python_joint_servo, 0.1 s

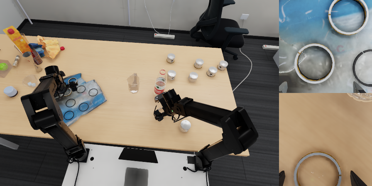R joints 38 85 43 -20 3 -1, 264 -116 22, 35 25 -90, 58 -81 0, 72. L joints 27 93 61 -30 1 0, 341 469 56, 38 18 -91, 44 -90 0, 72. Camera -158 1 867, 54 3 -84, 6 -100 1
right.servo_j([0.656, 1.486, 0.758, -0.354, 0.046, -0.016])
right.gripper.move(0.072)
left.servo_j([0.470, 1.620, 1.061, -0.527, 0.020, 0.000])
left.gripper.move(0.072)

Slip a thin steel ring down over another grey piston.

right.servo_j([0.658, 1.500, 0.749, -0.341, 0.049, -0.014])
right.gripper.move(0.073)
left.servo_j([0.488, 1.637, 1.083, -0.532, 0.018, -0.006])
left.gripper.move(0.073)
